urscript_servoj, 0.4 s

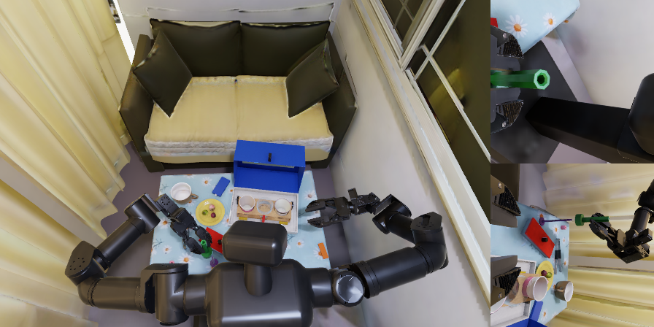R joints 70 -104 -25 -91 -68 -46 62, 330 -248 252, -4 95 -32, 100 4 1, 36. L joints -29 71 -46 -112 30 -12 -90, 223 180 235, -55 -61 -57, -74 67 1, 20. Camera -143 45 1392, 54 -3 -84, -5 -100 1
servoj([1.2189, -1.8124, -0.4315, -1.5859, -1.1878, -0.7944, 1.0791]) # right
rq_move(145) # right
servoj([-0.5069, 1.2416, -0.7950, -1.9618, 0.5230, -0.2059, -1.5661]) # left
rq_move(194) # left

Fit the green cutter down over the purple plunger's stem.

rq_move(144) # right
servoj([-0.5377, 1.1722, -0.8166, -1.9681, 0.4790, -0.1736, -1.5926]) # left
rq_move(247) # left
